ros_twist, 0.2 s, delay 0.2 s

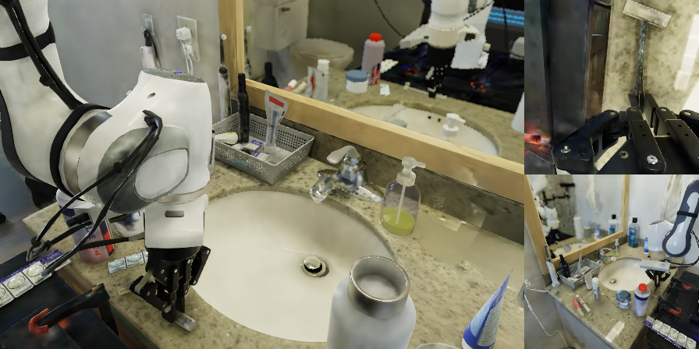R 269 -21 21, -18 -2 -98, 98 10 -18, 14. Camera 63 -366 523, 63 53 -57, 64 -76 0

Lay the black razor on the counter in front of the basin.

twist: {linear: {x: 0.000, y: 0.000, z: 0.000}, angular: {x: 0.00, y: 0.00, z: 0.00}}
gripper: {position: 0.000}
